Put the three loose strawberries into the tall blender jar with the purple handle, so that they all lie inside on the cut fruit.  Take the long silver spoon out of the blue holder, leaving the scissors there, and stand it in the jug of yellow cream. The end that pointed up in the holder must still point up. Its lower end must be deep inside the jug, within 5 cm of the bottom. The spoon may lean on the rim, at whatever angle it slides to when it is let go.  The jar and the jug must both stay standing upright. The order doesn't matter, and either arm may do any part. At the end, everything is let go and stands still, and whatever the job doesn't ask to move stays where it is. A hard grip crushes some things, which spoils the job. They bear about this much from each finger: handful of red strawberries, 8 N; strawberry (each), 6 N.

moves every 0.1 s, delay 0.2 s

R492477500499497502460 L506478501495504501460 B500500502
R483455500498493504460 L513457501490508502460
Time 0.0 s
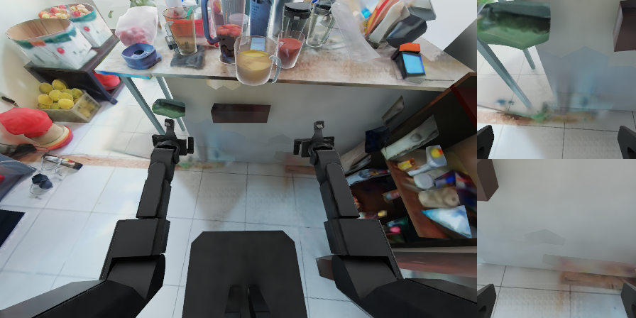C559 R574630353510553584599486498099e579605236 L435626353489551585599516503099e431604236

R479431504502491504460 L515430509494509502460
R482425507503492503460 L511419514497509503462
R481425507504492503470 L513423512496510503478
R480428505503491503485 L515431508493510503492
R481430503502491503500 L514432508493510504500
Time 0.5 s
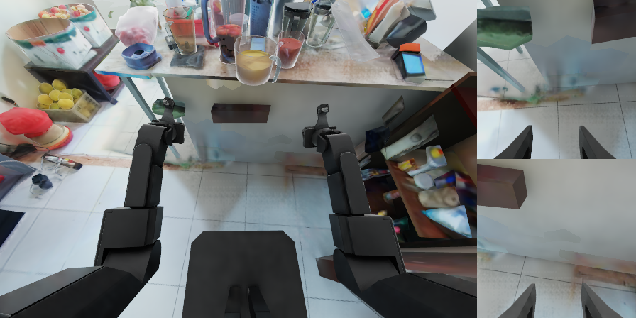C559 R564608352495561579599495510022e581604241 L442605352500570572598515486026e426600247

R481429504503492503500 L513431509494510504500
R480430503503492504500 L512433507493509503500
R479431503502491504500 L512434507493509503500e389378562
R479433503502491504500 L496439502491509514500e397354557
R478432503502491504500e512474548 L500437501489509512500e438357550
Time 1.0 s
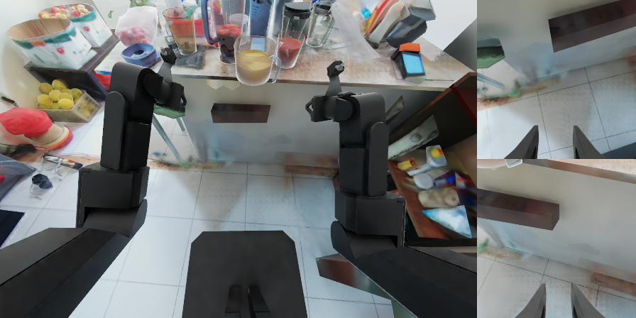C559 R555579352479563575597503524020e584597258 L453577355514581558594508466027e413578271

R477434501501492504500e542456548 L508436501488510508500
R479436500501491501500 L507436504490509508500
R484438499501491498500 L504443506490506506500e501400518
R481439499501491500500e546424541 L500446507489505506500e508404509
R479440499501491500500 L500443509491505506500
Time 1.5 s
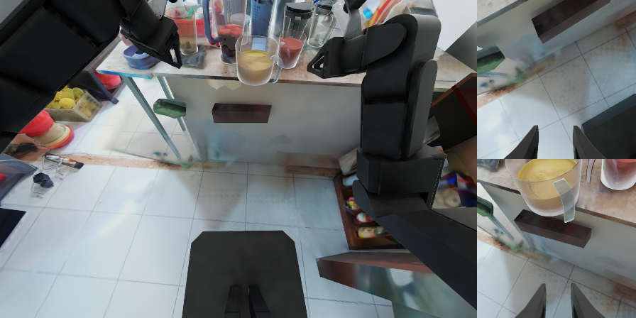C559 R545548353462562569592514537020e596577280 L460547353516592535583507445027e392522289

R481441499501492501500 L503442511491504505500
R480442500499492503500e511435528 L509443509489505504500e534413497
R483444503498493502500e508434524 L511441510491506505500e546409493
R496466506 L501461512497501504500
R501490506 L493485513501496503500
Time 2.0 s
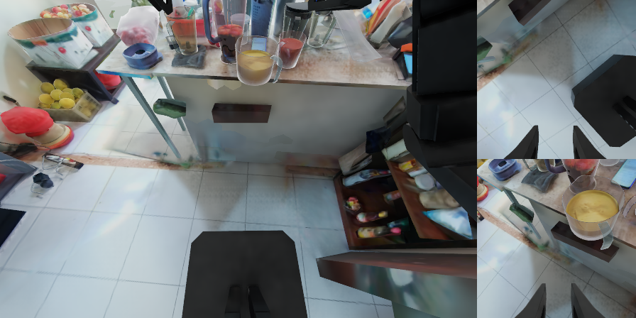C559 R533518351447560560583520553020e606548295 L465520353514598512573497432027e400485290

R502510504 L496507504
R503509503 L496508502
R503504502 L497507501
R502501501 L498507502
L498505501
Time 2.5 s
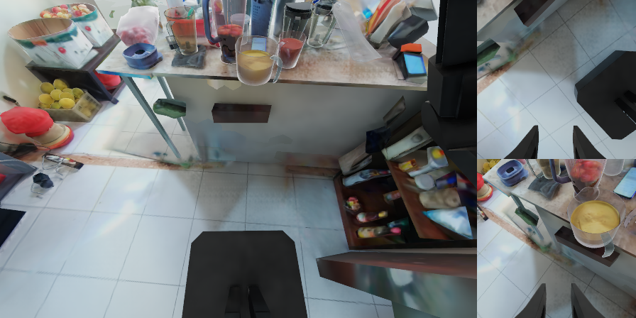C559 R533515352447560560583520553020e607540298 L465515355511598514574501433027e407473289

L498502501
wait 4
B505501499
B510501499
B515502498
B518503497
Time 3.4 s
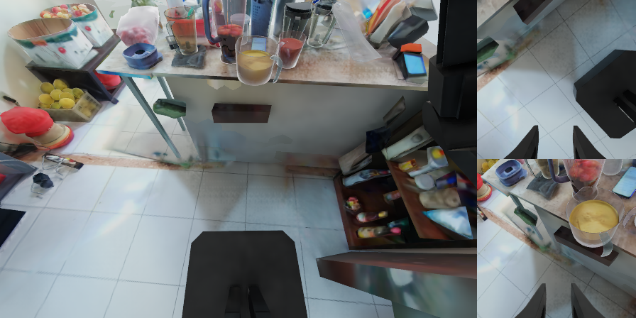C559 R533515353448560560583520552020e607540299 L464516356511598513575500434027e407473290

B520503497
B520504497
B520504498
B521504498
B521504497
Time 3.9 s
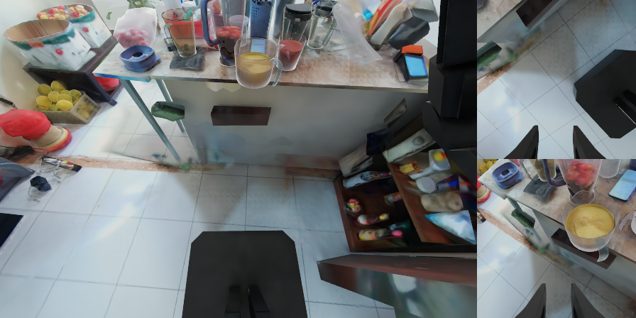C560 R532519349448560561583520552020e606544294 L463520353511598513574500433027e405478287

B521504497
B521504497
B520504497
B520504498
B520503498
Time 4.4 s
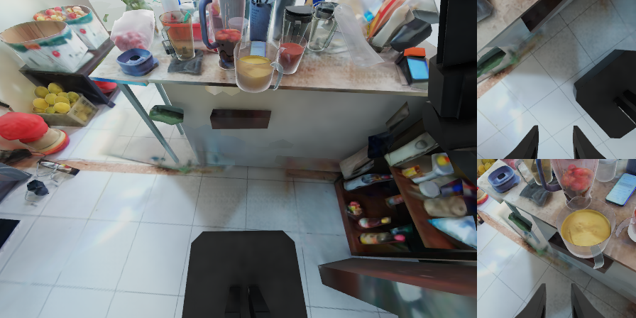C560 R534518352448560560583520552020e609543297 L465519355511598513575500434027e408477289

B520503497
B521503497
B521504497
B521504497
B521504498
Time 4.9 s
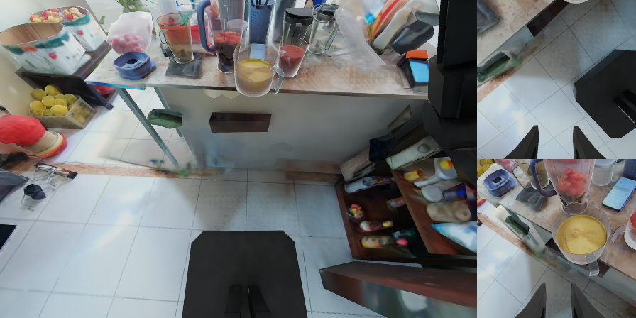C560 R536517352448560561583520551020e610542297 L467518357511598513574500433027e409475290

B520504498
B520504497
B520504497
B520504497
B521504497
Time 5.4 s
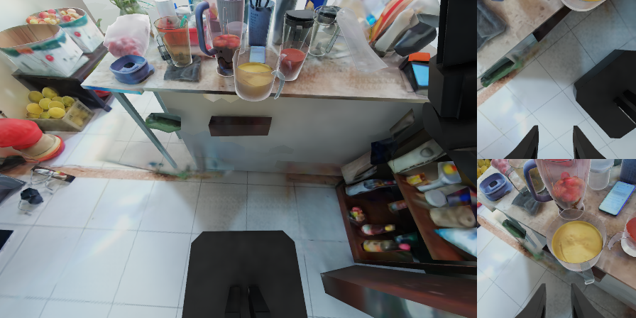C560 R537516351447560560582520553020e612541297 L468517354511598513575500434027e411474286

B521504498
B521504498
B521504497
B520504497
B520504497
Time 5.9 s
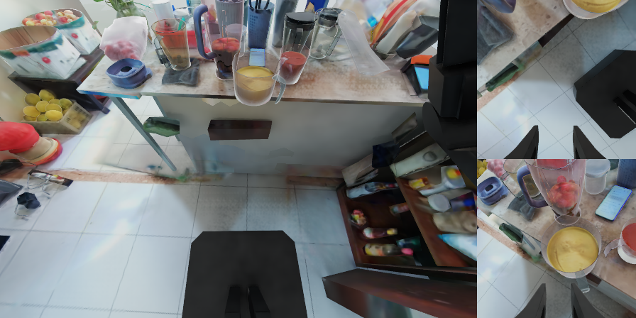C560 R533517351447560560583520553020e608542297 L464518355511598513575500434027e407476288

B520504497
B520504498
B520504498
B521504498
B521504497
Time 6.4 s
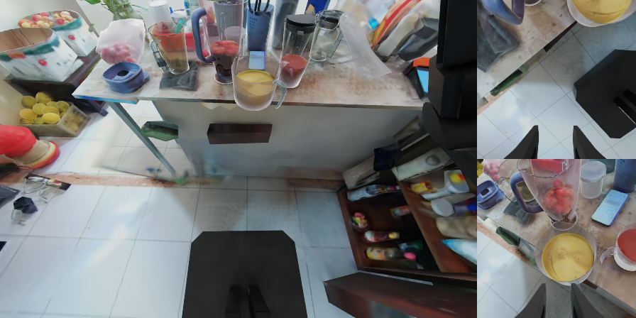C560 R535519352448560560583520553020e610544298 L467520356511598513575500434027e410478289

B521504497
B521504497
B520504497
B520504497
B520504497
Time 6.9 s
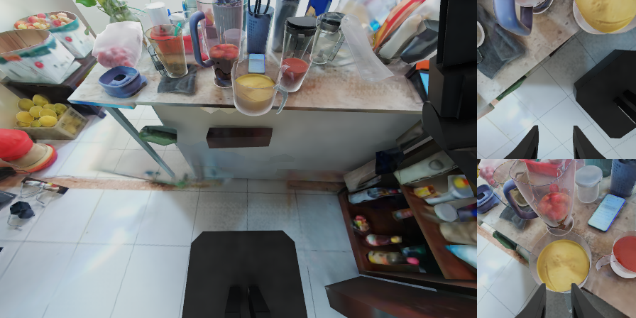C560 R535518351448560561583520552020e609543296 L466519355511598513574500433027e408477289

B520504498
B520504498
B520504498
B521503497
B521503497
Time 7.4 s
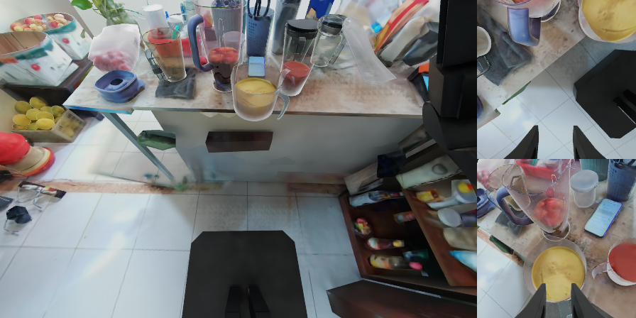C560 R535518351448560561583520552020e609543296 L466519355511598513574500433027e408476289

B521503497
B521504497
B520504497
B520504498
B520504497
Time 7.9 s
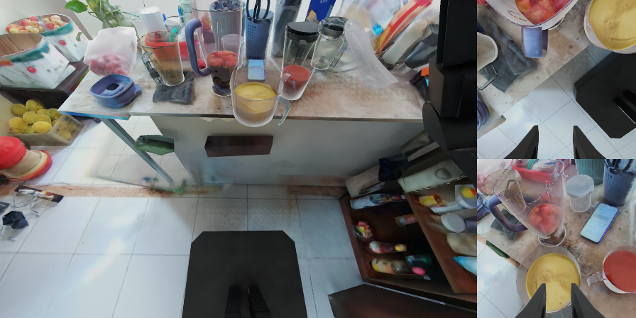C559 R534515352448560561583520552020e608540297 L465516356511598513574500433027e408474290

B520504498
B520504497
B521504497
B521504497
B521504497
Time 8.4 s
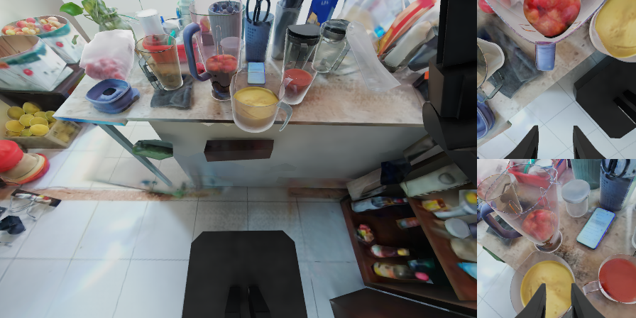C560 R535519349448560560583520552020e609544295 L466520353511598513575500434027e409477286

B521504497
B520504498
B520504498
B520504498
B520504497
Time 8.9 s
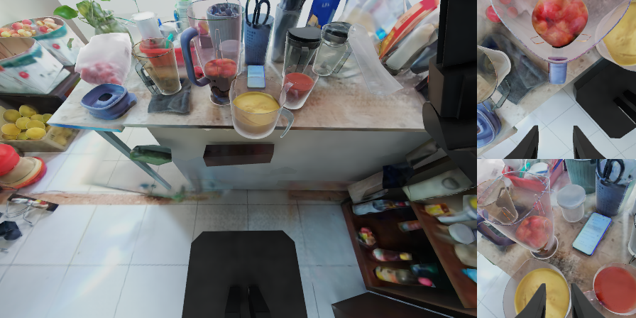C559 R535516353448560561583520552020e609541298 L466517357511598513575500433027e409474290

B520504497
B520504497
B521504497
B521504497
B521504498
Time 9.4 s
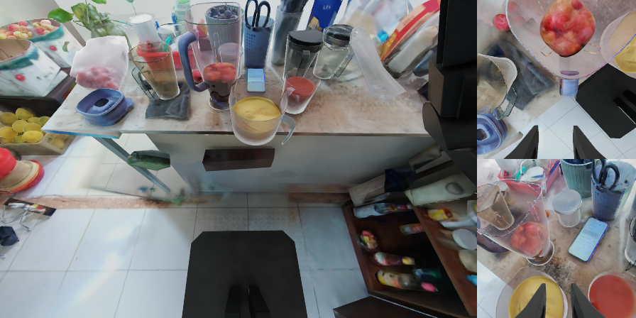C560 R534518352448560561583520552020e608543297 L465519356511598513575500433027e408476289

B521504498
B520504497
B520504497
B520504497
B520504497
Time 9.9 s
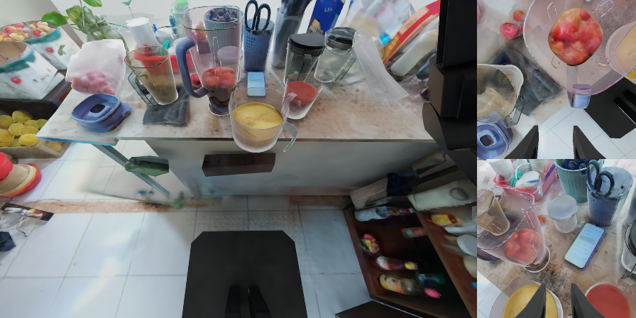C559 R535516352448560560583520552020e610541297 L466517356511598513575500434027e409475289

B520504498
B520504498
B520504497
B521504497
B521504497
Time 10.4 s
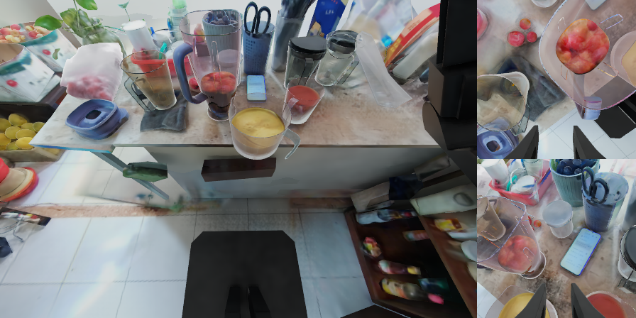C561 R535517350448560561583520552020e609542295 L466518354511598513574500433027e408475288

B521504498
B521504498
B520504497
B520504497
B520504497
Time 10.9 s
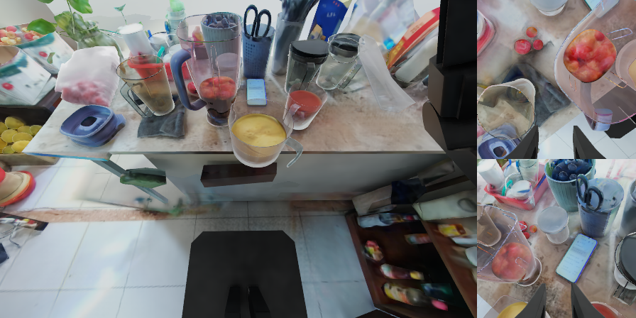C560 R533518350448560560583520552020e608543296 L464519354511598513575500434027e407476287

B520504497
B520504498
B520504497
B520504497
B521504497
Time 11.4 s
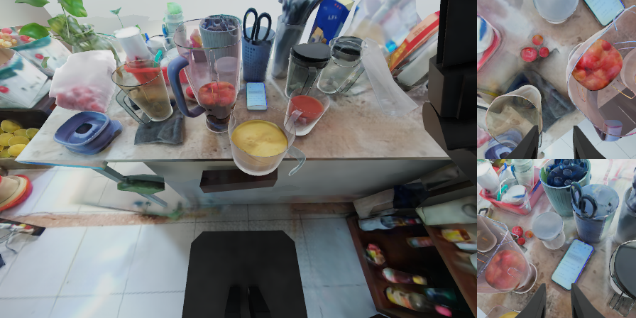C560 R535516352448560560583520552020e609541297 L466517356511598513575500434027e409475289

B521504497
B521504498
B521504498
B520504497
B520504497
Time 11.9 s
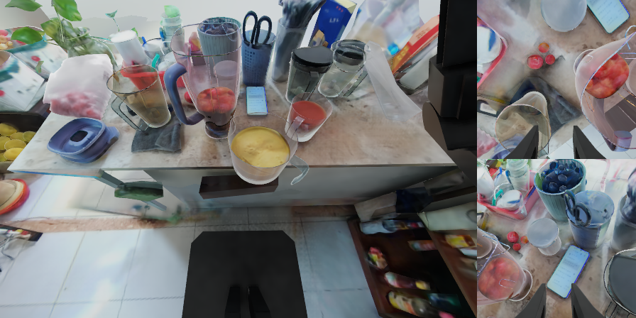C560 R536517352448560560583520553020e610542298 L467518356511598513575500434027e410475289

B520504497
B520504497
B520504498
B520504498
B520504497
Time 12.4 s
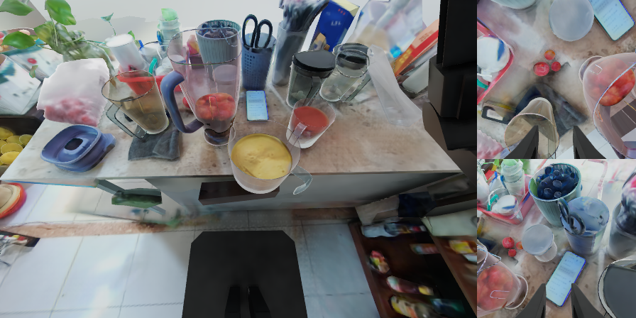C560 R532517349447560560583520553020e607542295 L463518352511598513575500434027e406476285

B516503498
B511502499
B506502499
hold
hold
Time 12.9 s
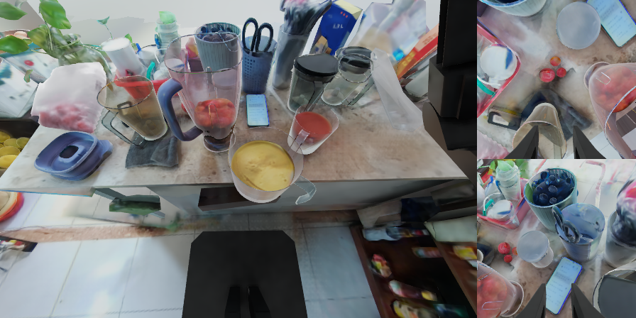C560 R535514349447560560583520553020e610540295 L466515353511598513575500434027e409473285

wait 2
R500512509501496498500
R501523518503492497500
R505533524500493498500e514502488
R509533526500494497500e517495488
R511533526501494494500
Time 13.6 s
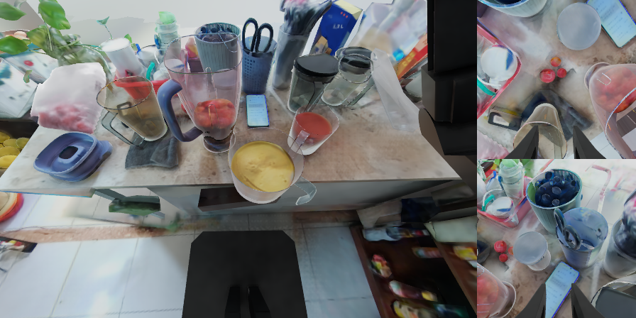C560 R533521354442558557577516562020e611542293 L466515352511598513575500434027e409473285

R507527526501493497500
R505530525500493497500
R506534526500494497500e500498500
R505531524500494497500e499497502
R506520516499497498500
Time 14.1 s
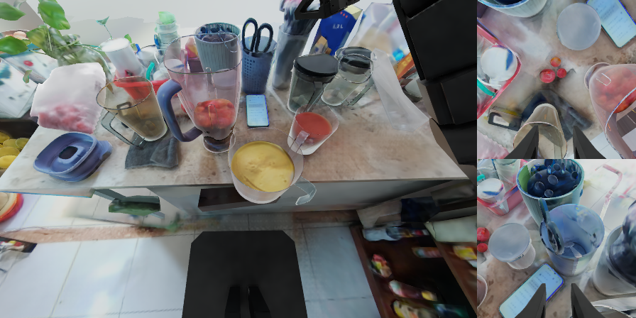C560 R534534365438559552567505574020e614542291 L466515352511598513575500434027e409473285

R507512515500498499500
R502511512501496499500
R504513514500498499500
R501510511500498499500
R499507509501497499500
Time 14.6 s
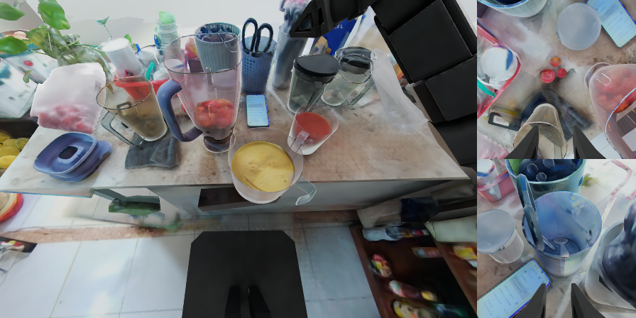C560 R537544371437561547562503578020e613541291 L466515352511598513575500434027e409473285

R498504508
R500503508501499499500
R498501507
R498501507501498499500
R498499506
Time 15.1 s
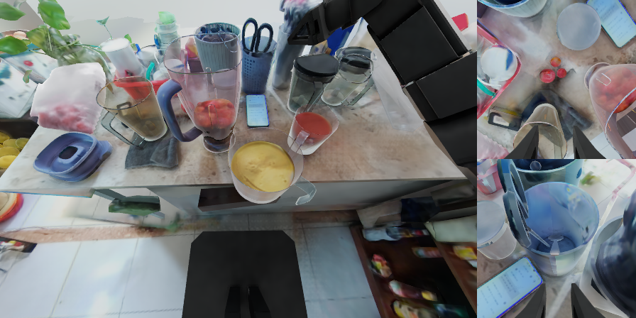C560 R537548374436562546559502580020e612541292 L466515352511598513575500434027e409473285

R499497505
R498495503
R497495502
R497494502
R497494502
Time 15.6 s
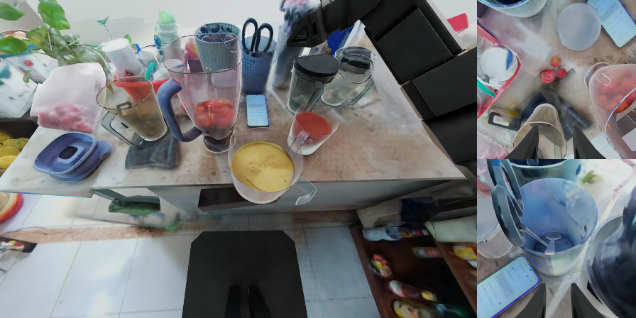C560 R537549375436563545558501581020e611541293 L466515352511598513575500434027e409473285

R498496501
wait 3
R498501501
R495503503
R494503503
R494503502
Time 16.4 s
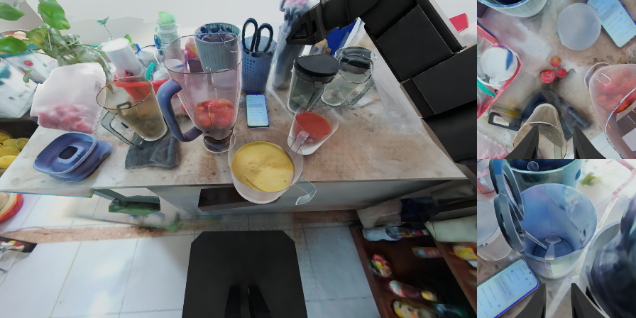C560 R536549376436562545558501581020e610541294 L466515352511598513575500434027e409473285

R495503503
R495503503
R494504503
R495505503
R496504502
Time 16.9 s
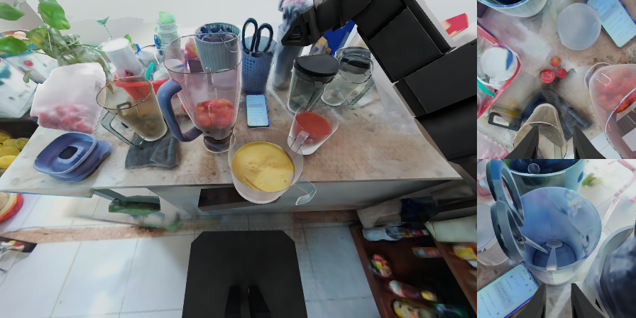C560 R533550377436562545558500582020e608541295 L466515352511598513575500434027e409473285

R496503502
R495504503
R494504503
R495504503
R495503503
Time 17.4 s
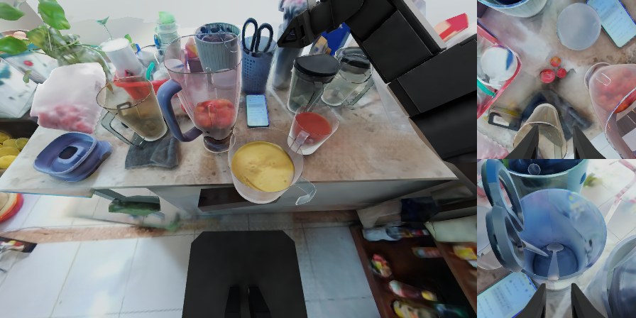C560 R530552378436562545558501582020e606542296 L466515352511598513575500434027e409473285

R496503503
R495503503
R495504503
R495503503
R496504502
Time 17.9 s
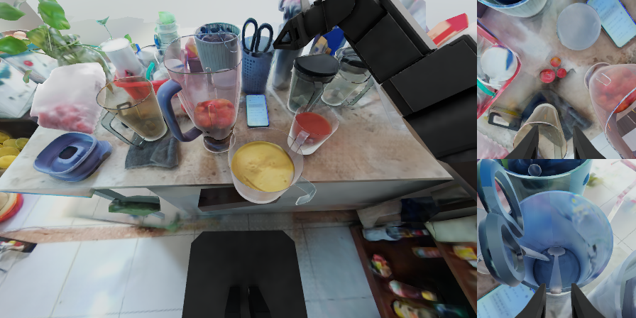C560 R528553380436562545558500582020e604542298 L466515352511598513575500434027e409473285

R496505503
R498504502
R499505501
R500506500
R500508500
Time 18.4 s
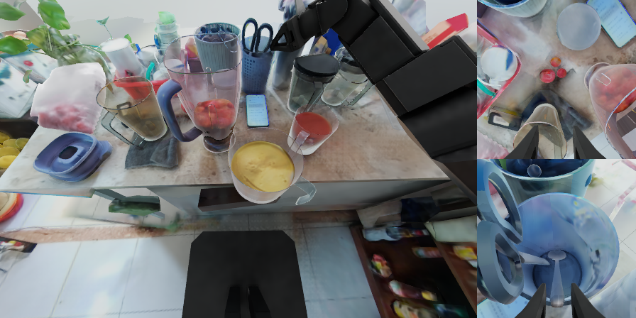C560 R526554380436562545558500582020e603542298 L466515352511598513575500434027e409473285

R500509500
R500509500
R500510499
R501512499
R500513498
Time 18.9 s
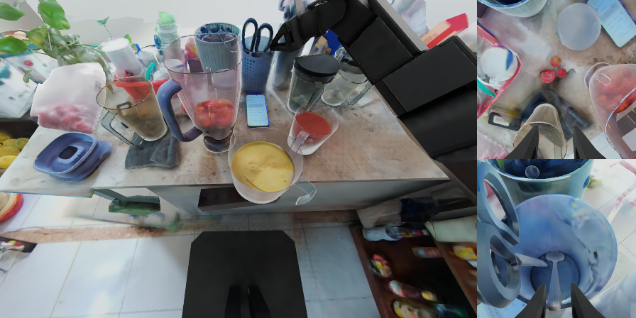C560 R526555381436561546558499581020e603543298 L466515352511598513575500434027e409473285

R501515498
R501514498
R501514498499500500480
R501513498498500500480
R502513498497500499490
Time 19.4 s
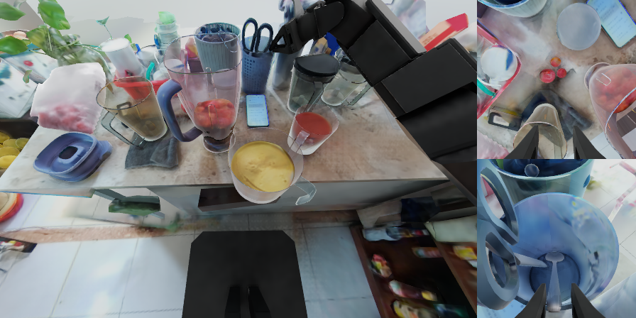C560 R526556381435560547558498582011e603543298 L466515352511598513575500434027e409473285

R502513498497500499490
R500500500500500500490
hold
hold
R500503499
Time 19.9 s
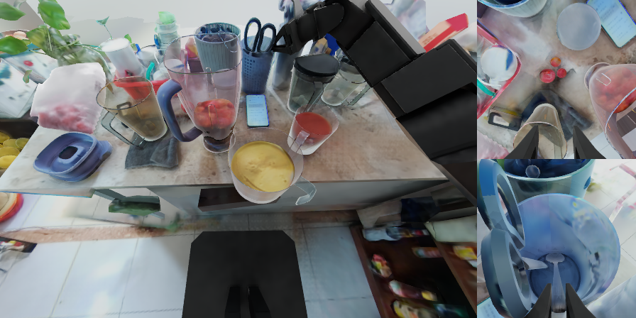C560 R526556381435560547557498582011e603543298 L466515352511598513575500434027e409473285

R500498499
R500492500
R500488499
R500485499
R499464500
R499443500
R498427502503499502490
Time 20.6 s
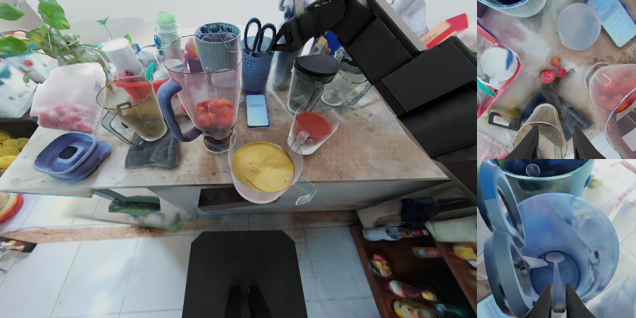C560 R526553381436563545558500582011e602540299 L466515352511598513575500434027e409473285

R496425500504499502490
R497431500503500501490
R498434500
R500433502
R501433502
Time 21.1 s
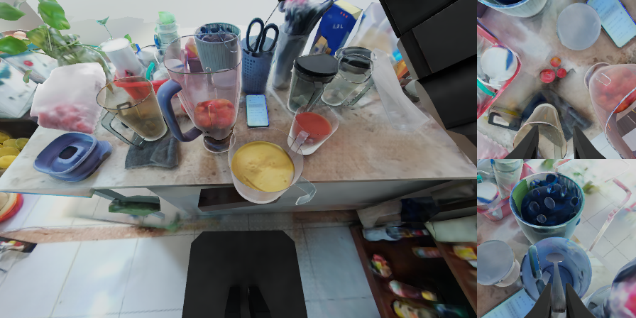C560 R525522381436562546557498582011e600526303 L466515352511598513575500434027e409473285

R503445486500497502490
R504456470500494501490
R505477462501493500490
R505490458502492500490e530493483
R507496457502492499490e533492480
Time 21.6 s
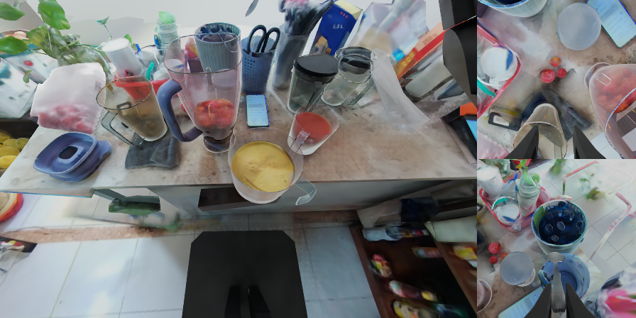C560 R525500373433563540551500586011e600514304 L466515352511598513575500434027e409473285

R509504472502496495490
R502499470502494498490
R501500463501493499490e523492483
R503501456501492499490e528490478
R509505471501496496490
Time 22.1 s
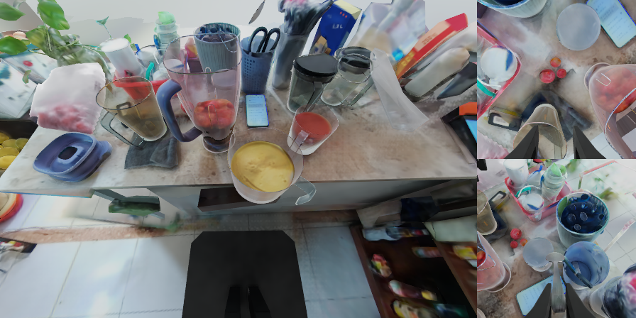C560 R526500357428562532541501591011e610513298 L466515352511598513575500434027e409473285

R503501469502494498490
R502502463501492498490e519493483
R504506456501490498490e523492478
R508506472501495497490
R504505470501494498490
